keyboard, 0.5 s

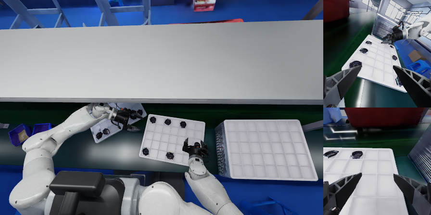R 150 935 123, 12 67 74, 99 1 -16, 80. L -191 860 226, 85 47 -23, -5 -37 -93, 80. Camera 973, -6 93 36, 100 6 0

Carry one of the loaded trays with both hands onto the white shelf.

L> d63 f27 s48 i12 e7 l1
